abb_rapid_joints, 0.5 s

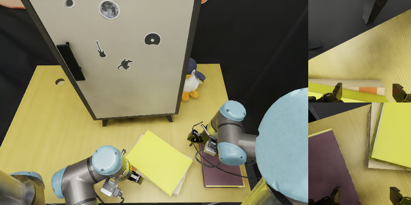R joints 81 -72 141 -154 -81 13, 364 -200 87, -7 16 -98, 38 92 12, 88. L joints 23 -81 156 -169 -86 -40, 251 115 104, 9 -4 -100, 44 90 0, 87. Camera 83 -2 918, 53 1 -84, 1 -100 -1
T_ROB_R: MoveAbsJ [81.3,-72.0,141.2,-153.6,-81.3,13.2], vmax, fine, tool0;
T_ROB_R: g_MoveTo 87.6;
T_ROB_L: MoveAbsJ [23.5,-81.0,155.9,-169.3,-86.4,-40.1], vmax, fine, tool0;
T_ROB_L: g_MoveTo 87.0;

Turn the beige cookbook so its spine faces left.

T_ROB_R: MoveAbsJ [86.8,-70.3,138.7,-152.9,-84.3,21.2], vmax, fine, tool0;
T_ROB_L: g_MoveTo 87.6;
